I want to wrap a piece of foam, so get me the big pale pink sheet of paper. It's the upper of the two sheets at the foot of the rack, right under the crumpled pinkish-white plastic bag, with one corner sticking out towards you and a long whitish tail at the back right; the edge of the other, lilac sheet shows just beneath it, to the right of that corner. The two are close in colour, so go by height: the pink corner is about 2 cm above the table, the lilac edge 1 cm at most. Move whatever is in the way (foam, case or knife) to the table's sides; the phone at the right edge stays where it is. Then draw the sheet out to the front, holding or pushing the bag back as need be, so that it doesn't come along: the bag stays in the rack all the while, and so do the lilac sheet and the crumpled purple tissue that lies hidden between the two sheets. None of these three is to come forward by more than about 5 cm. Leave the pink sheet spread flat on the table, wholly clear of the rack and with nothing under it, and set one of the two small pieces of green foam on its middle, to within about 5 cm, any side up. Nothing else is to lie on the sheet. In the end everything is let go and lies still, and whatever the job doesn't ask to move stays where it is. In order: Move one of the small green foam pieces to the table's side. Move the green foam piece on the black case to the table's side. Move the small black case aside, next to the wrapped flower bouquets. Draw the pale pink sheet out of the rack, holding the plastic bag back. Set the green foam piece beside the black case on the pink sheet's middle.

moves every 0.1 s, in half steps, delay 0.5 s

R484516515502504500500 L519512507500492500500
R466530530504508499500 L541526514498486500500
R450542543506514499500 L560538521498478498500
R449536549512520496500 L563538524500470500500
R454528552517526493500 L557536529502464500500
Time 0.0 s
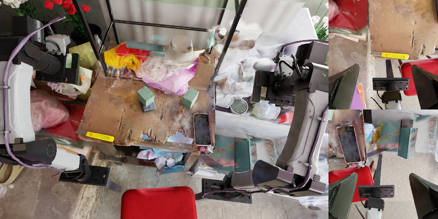C562 R590641336506589546599500487087 L414640355506587548599500488087

R456526554519528493500 L556538533504460499500
R458526555519530495500 L556542535502460500500
R459528557519530495500 L559546537500460502500
R459532559517530495500 L559546537500460502500
R457540562515530495500 L560548535500458502500
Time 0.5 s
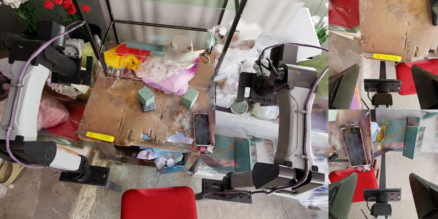C562 R580651341506590542599500486087 L425647357504589545600499492087

R458546564512528496500 L558548531500458502500
R458550564512528496500 L558548531500458502500
R457550562512528496500 L558546531502460502500
R455548560512528496500 L558542533502460502500
R455550560512528496500 L560536535504462501500
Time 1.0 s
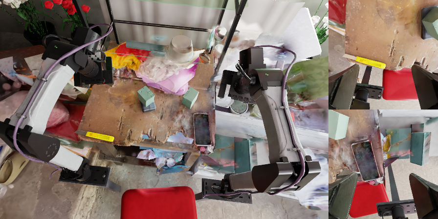C562 R569658350513587548597498476087 L439655363496590544600500509087

R455550560512528496500 L563530536506462499500
R455546560513528496500 L562530532506462501500
R453542562513526496500 L562530530504462501500
R452536565515526495500 L559534527502464502500
R454526566518526497500 L552534522501466504500
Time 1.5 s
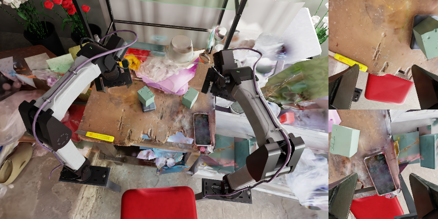C562 R557669360520585548594498465087 L452667367487591539596502528087

R470512554518522497500 L530524509497472507500
R477506544516520497500 L521518505497476509500
R482504539514518498500 L514514500497478509500
R480504540512516496500 L512514498495480509500
R481508533510512496500 L509518494493484509500
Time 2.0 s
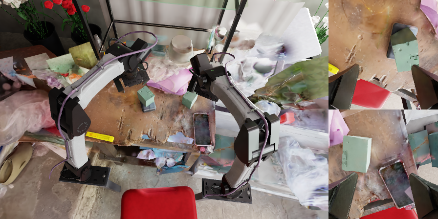C562 R546682369528584547589496455087 L468675375482591538589498545087

R484506529507512495500 L503516493494486511500
R490504524507510495500 L499514492494488511500
R492500524508510497500 L499510492496490511500
R493502517505508495500 L497510492496490511500
R493502519505508495500 L496510490496490511500
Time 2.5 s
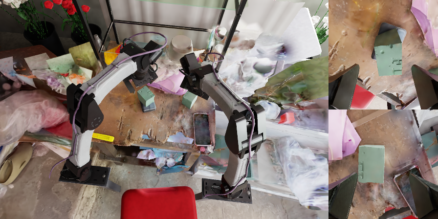C562 R540687376531582548585498448087 L476679378480591536583497556087

R493502517505508495500 L497512492494492511500
R496502513505508495500 L492510489494494513500
R500498510503506495500 L488508488494496513500
R502494510503506495500 L483504485494496513500
R504494510503504495500 L484502486496496511500
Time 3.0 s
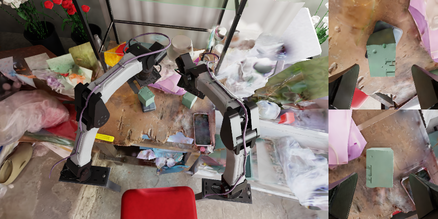C562 R538689379533581549584499445087 L479682380478591534580497560087

R503496508503504493500 L484502488496498511500
R505498505503504493500 L484504488496498511500
R505498503501504496500 L486502490496498511500
L490502491497498509500
L493502495
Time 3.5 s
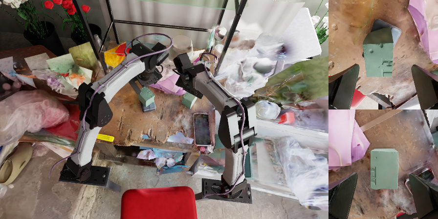C562 R536690380534580549583500444087 L481683380477592533578497562087

R504500497 L495502495
R501502496
R501502496
R501502496
hold
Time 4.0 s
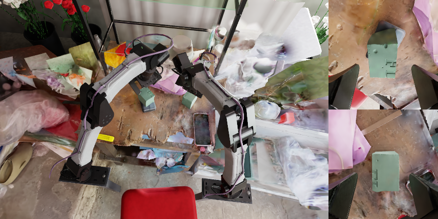C562 R536689381536579550582500443087 L479683379473591532578501563087

hold
hold
R502518498 L503510493493500493500
R503534495500496500500 L506518489486500488500
R505552493 L508538487481500485500
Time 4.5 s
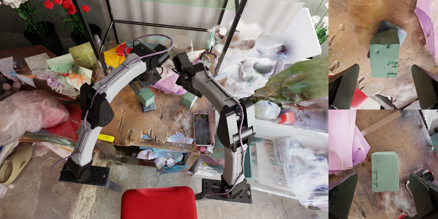C562 R537689381536579550582499442087 L479683379472591531577502563087

R503558495 L514548488481500481500
R499542506 L513552494484500478500
R496526513507496503500 L515530504491500479500
R496524511507496503500 L518516509496502478500
R497528509 L520508513499502480500
R501532504 L517512507497502482500
